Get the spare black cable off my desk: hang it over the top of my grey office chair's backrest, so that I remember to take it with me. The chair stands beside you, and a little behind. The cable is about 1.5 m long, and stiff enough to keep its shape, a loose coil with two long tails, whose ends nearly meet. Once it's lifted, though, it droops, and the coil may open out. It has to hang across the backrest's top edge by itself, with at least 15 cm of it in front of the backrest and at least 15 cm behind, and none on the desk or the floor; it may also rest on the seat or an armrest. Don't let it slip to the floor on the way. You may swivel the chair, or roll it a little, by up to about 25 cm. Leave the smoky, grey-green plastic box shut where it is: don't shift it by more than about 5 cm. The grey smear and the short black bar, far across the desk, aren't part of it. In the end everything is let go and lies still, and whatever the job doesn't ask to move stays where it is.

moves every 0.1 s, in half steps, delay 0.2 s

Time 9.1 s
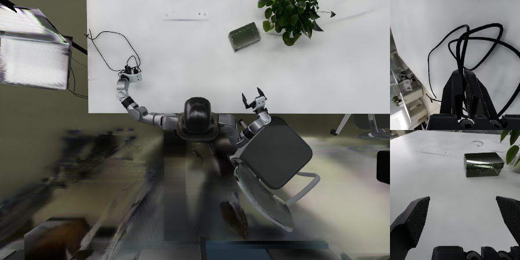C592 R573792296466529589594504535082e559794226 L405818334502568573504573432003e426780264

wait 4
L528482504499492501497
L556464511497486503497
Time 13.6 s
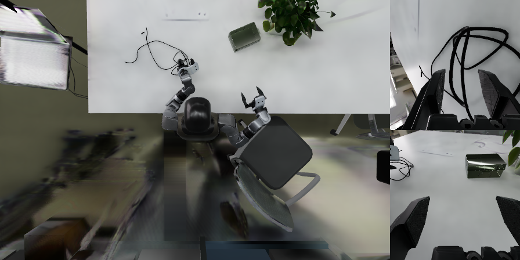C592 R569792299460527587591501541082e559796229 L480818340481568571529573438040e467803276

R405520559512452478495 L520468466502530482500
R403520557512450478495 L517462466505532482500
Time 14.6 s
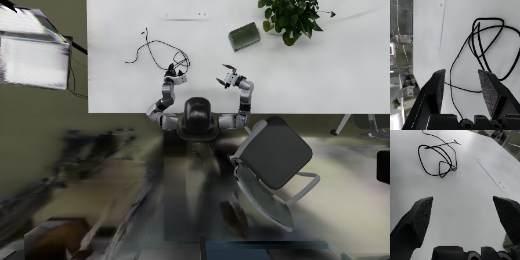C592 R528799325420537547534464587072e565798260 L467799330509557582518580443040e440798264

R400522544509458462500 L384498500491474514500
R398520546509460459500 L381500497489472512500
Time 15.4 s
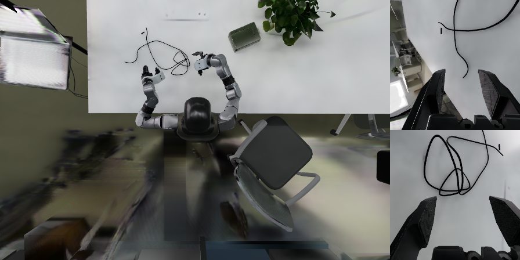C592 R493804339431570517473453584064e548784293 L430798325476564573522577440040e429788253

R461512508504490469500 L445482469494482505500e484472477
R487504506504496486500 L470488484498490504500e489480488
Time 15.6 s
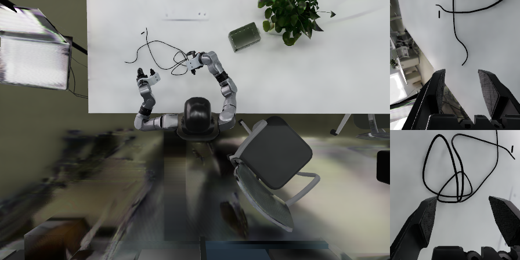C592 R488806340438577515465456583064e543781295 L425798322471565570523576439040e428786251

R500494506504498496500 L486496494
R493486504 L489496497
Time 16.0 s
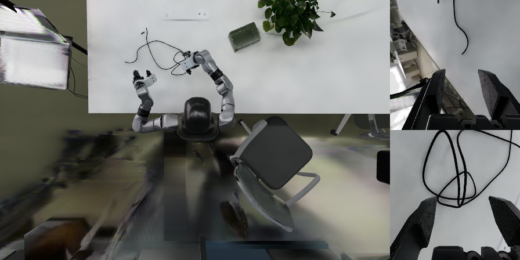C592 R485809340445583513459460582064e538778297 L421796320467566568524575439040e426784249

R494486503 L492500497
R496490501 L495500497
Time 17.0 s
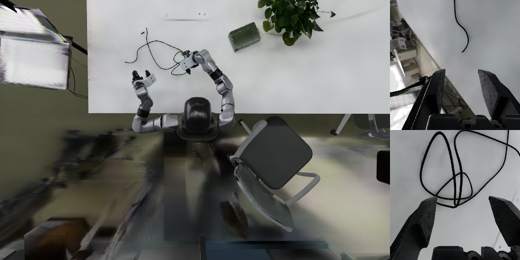C592 R484808341446583515457458580055e537778298 L420796319466566567525575439040e426784248

R498536513511504479500
R498534513511504482500
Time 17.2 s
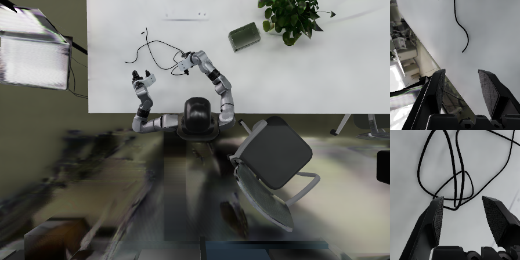C592 R483812341452586519455458579046e535777297 L420796319466566567525575439040e426784248

R495534512511504482500
R499526511509504486500
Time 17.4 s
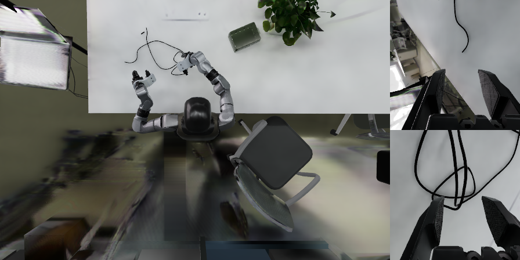C592 R482814342456587521454458578046e533777297 L420796319466566567525575439040e426784248

R502522509508502488487
R501518507506502489487
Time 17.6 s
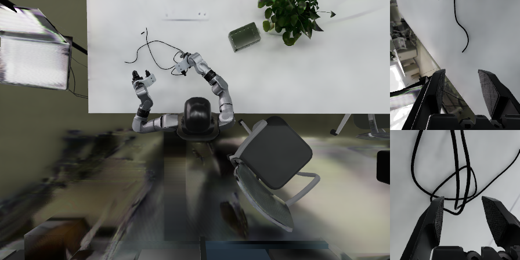C592 R482817343461589525452458577046e531777297 L420796319466566567525575439040e426784248

R500516506505502490493
R500514506505502493500
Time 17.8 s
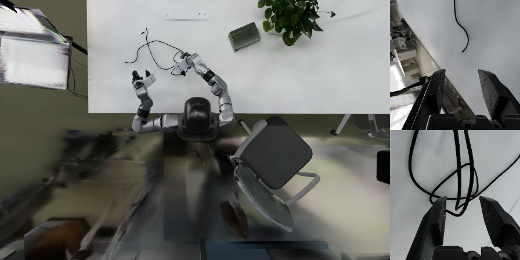C592 R482818343464589526451458576034e530777297 L420796319466566567525575439040e426784248

R500514506505502493500
R498514507506500492500
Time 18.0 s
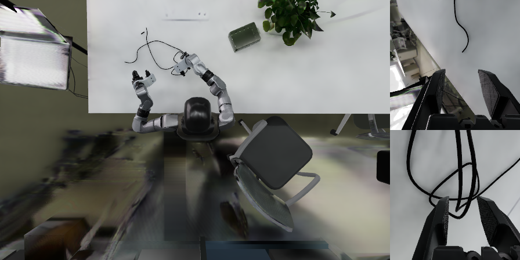C592 R481819344466590527450458576033e528777297 L420796319466566567525575439040e426784248

R500512506505500493500
R503508503503500495466
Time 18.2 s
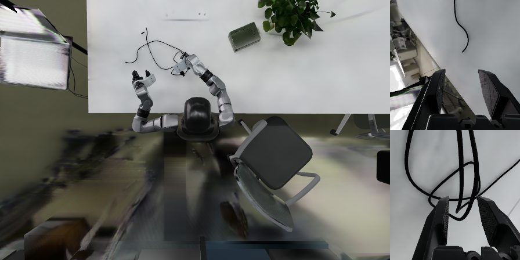C592 R481820344467590528450458576033e528777297 L420796319466566567525575439040e426784248

R501504501502500496466
R500502500501500499481
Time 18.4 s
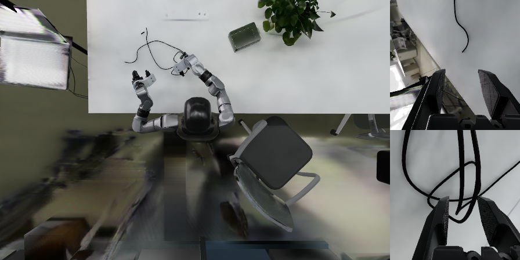C592 R481821345468590529449458575026e527777296 L420796319466566567525575439040e426784248

hold
hold
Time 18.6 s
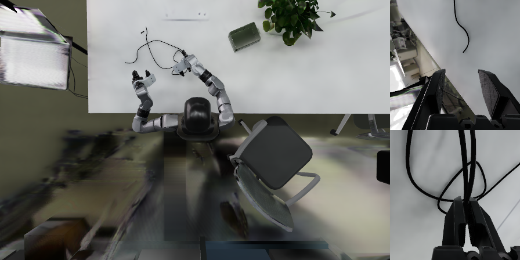C592 R481821345469590529449458575004e527777296 L420796319466566567525575439040e426784248

hold
hold
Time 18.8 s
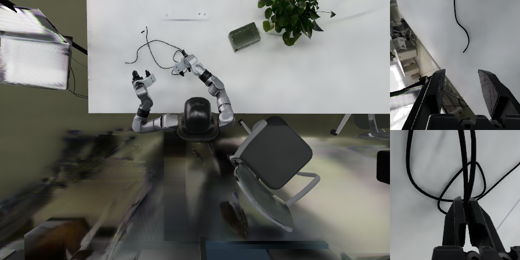C592 R481821345469590530449458575004e527777296 L420796319466566567525575439040e426784248

hold
hold
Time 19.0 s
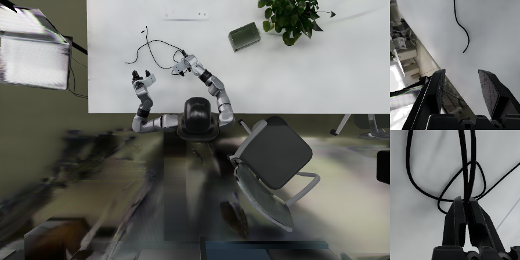C592 R481821345469590530449458575004e527777296 L420796319466566567525575439040e426784248

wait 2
R505470493499492511497
R509440486497482524497
R520410477498476537497
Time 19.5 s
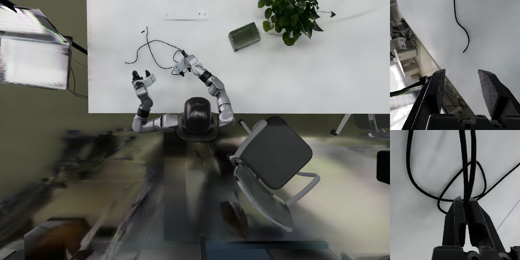C592 R482821345468590530449457574004e529777297 L420796319466566567525575439040e426784248

R520396468499470544497
R547390469509476546497
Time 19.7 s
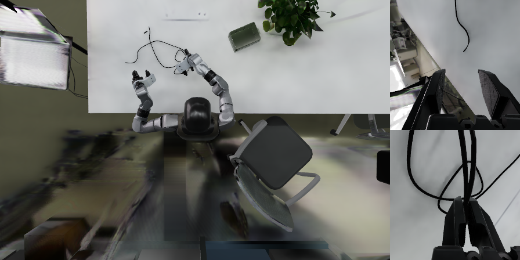C592 R486814344459587527449453572004e536778297 L420796319466566567525575439040e426784248

R565388471515482546497
R586398476522494539497
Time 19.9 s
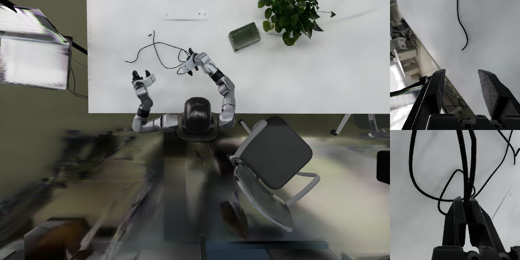C592 R491807342447581525450447569004e545780296 L420796319466566567525575439040e426784248

R596404481525500534497
R606414480528508526497
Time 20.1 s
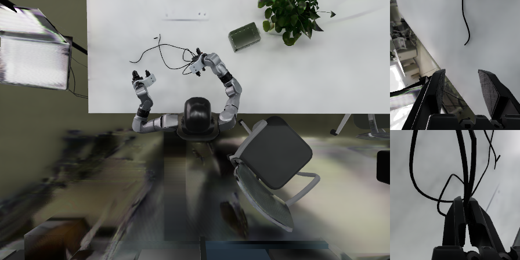C592 R500799340439574529456438565004e554781292 L420796319466566567525575439040e426784248

R610418479529514520497
R612422478529518511497
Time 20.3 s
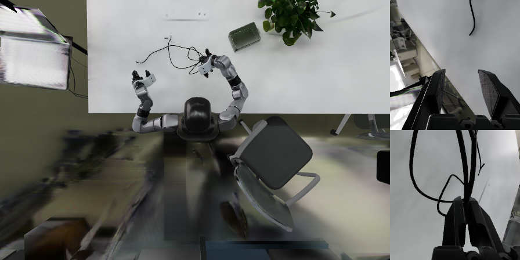C592 R510794339435567536462431562004e563782287 L420796319466566567525575439040e426784248

R613424479528522504497
R610430482526526499497e557472432
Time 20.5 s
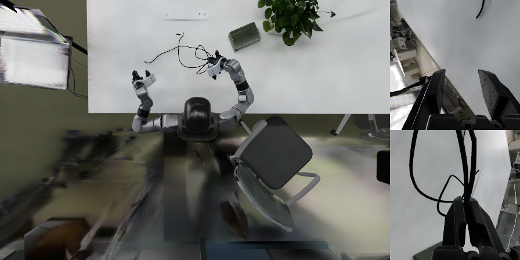C592 R521789337437563545467426559004e569782280 L420796319466566567525575439040e426784248

R609436483523528496497e549468435
R566454489516518499497
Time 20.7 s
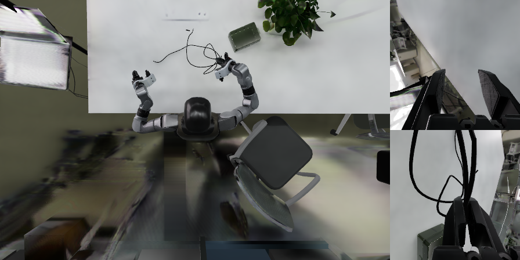C592 R532784335442561554470422556004e575780274 L420796319466566567525575439040e426784248

R526468496510506505497
R504482502504500504497
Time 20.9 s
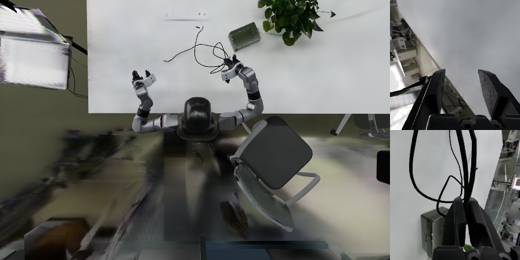C592 R540780334448560561472421554004e578778270 L420796319466566567525575439040e426784248

R504492502
R504494502
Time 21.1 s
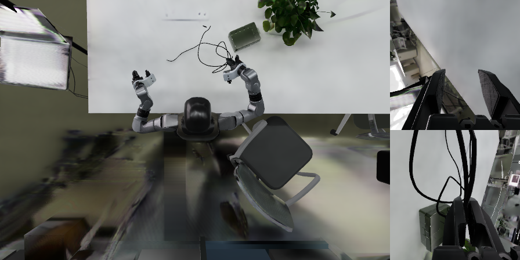C592 R539779334447558562473419552004e578777269 L420796319466566567525575439040e426784248

R506496500
R504496499
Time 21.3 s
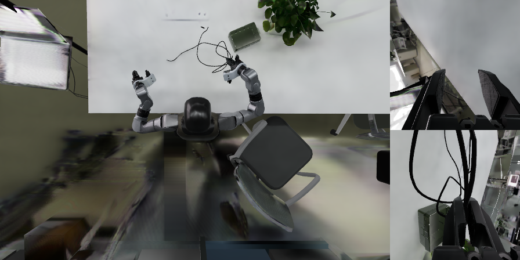C592 R540778334447558562473419552004e578777269 L420796319466566567525575439040e426784248

R503498500
hold
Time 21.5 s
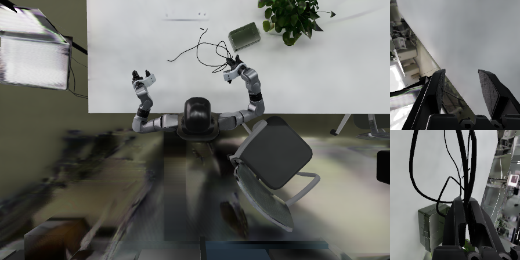C592 R540778334447558562473419552004e578777269 L420796319466566567525575439040e426784248

hold
hold
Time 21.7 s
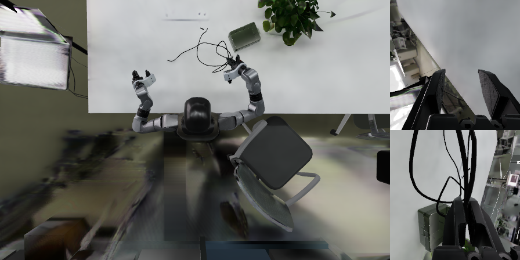C592 R540778334447557562474419552004e579777269 L420796319466566567525575439040e426784248

hold
hold
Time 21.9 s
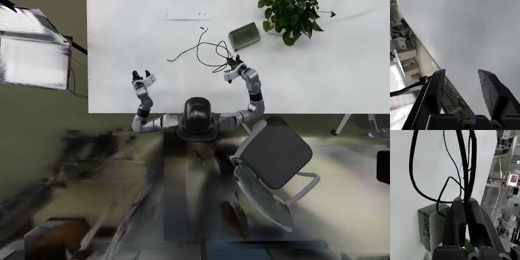C592 R540778334447557562474419552004e579777269 L420796319466566567525575439040e426784248

R535490479506506497497
R569482460512512495497
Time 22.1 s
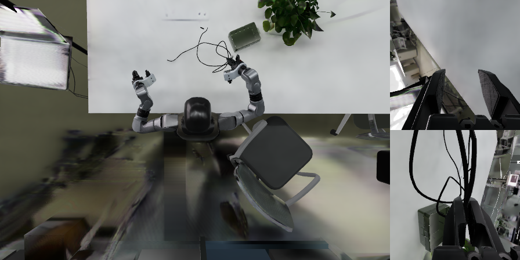C592 R540778334447557562474419552004e579777268 L420796319466566567525575439040e426784248

R594466440519516491497
R600452434523516490497
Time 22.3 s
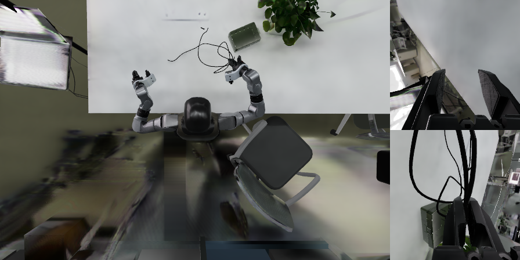C592 R544779332449558563475419554004e580777266 L420796319466566567525575439040e426784248

R607446425523522487497
R610450419522526486497e500496416
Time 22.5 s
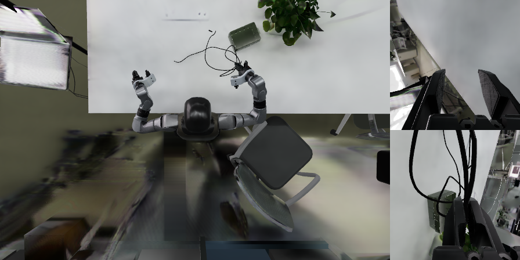C592 R555776325456557569476418552004e581778256 L420796319466566567525575439040e426784248

R612452410518530484497e498492413
R610452407515532484497
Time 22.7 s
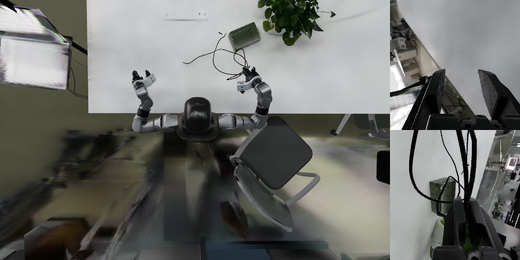C592 R566773317464555576477416549004e581778249 L420796319466566567525575439040e426784248

R606450402515536484497
R605458398509540484497
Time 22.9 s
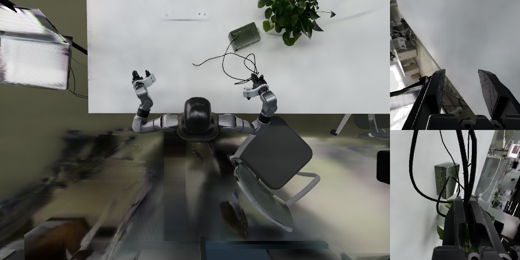C592 R573771311472554579476416549004e581778243 L420796319466566567525575439040e426784248

R602460392502542482497e487470428
R601460391500544482497e483454421
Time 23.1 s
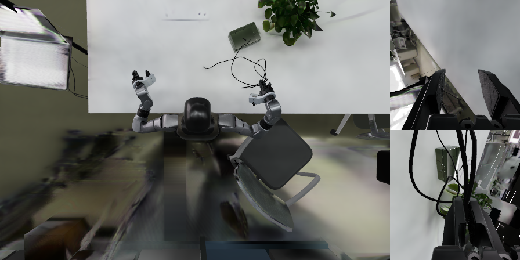C592 R583766303484552584478415548004e580778238 L420796319466566567525575439040e426784248

R601456391497546481497
R599448395501548480497
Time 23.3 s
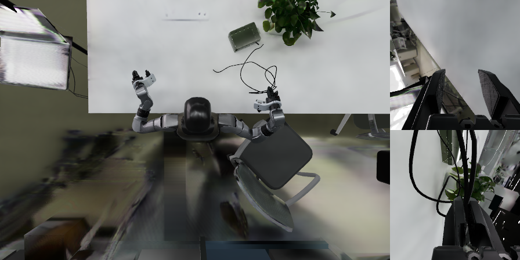C592 R594763290503554584480418553004e578774231 L420796319466566567525575439040e426784248

R596454392495550480497
R595458388491552481497
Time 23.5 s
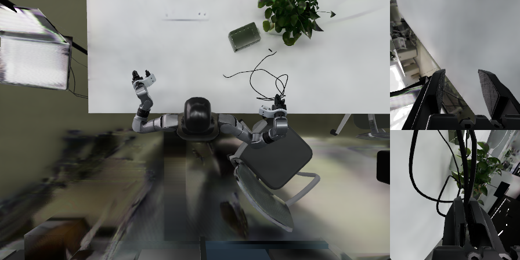C592 R601759283514553584482418555004e577771227 L420796319466566567525575439040e426784248

R590466379488554481497
R582470373487554482497
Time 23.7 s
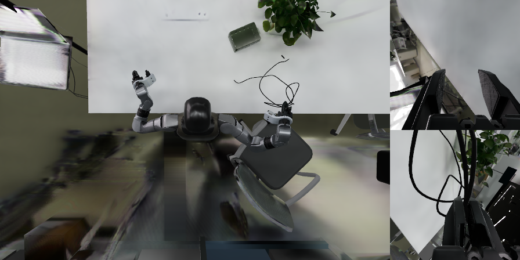C592 R611754271533553578487420559004e575765222 L420796319466566567525575439040e426784248

R567478362485554484497e467452460
R557484352482554486497e460452458
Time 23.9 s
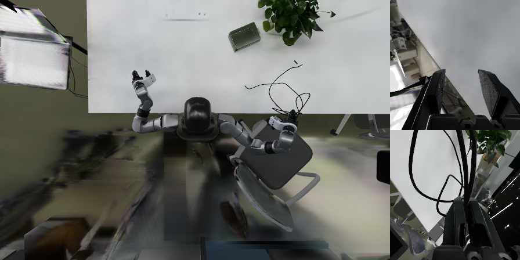C592 R617751263544552573491422562004e574762220 L420796319466566567525575439040e426784248

R536490346481552488497
R522494348481550488497
